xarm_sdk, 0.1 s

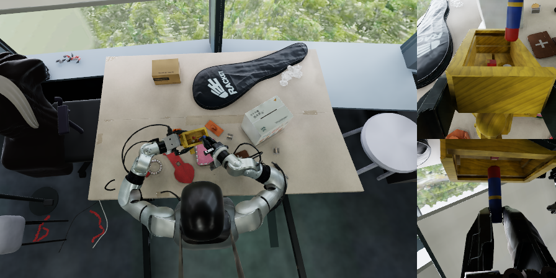R 297 -14 208, 76 56 -33, -46 82 34, 12. L 314 52 161, 33 -88 -35, -94 -27 -23, 62. Camera 3 -15 1039, 33 -2 -94, -6 -100 0
right.set_servo_cartesian([296.9, -14.1, 208.2, 134.1, 62.1, 167.2])
right.set_gripper_position(121)
left.set_servo_cartesian([313.9, 52.3, 160.6, -146.7, -65.3, -104.9])
left.set_gripper_position(645)

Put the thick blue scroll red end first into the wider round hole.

right.set_servo_cartesian([300.8, -10.7, 203.1, 132.3, 62.2, 165.1])
right.set_gripper_position(0)
left.set_servo_cartesian([313.8, 52.3, 160.3, -146.9, -65.3, -104.8])
left.set_gripper_position(220)
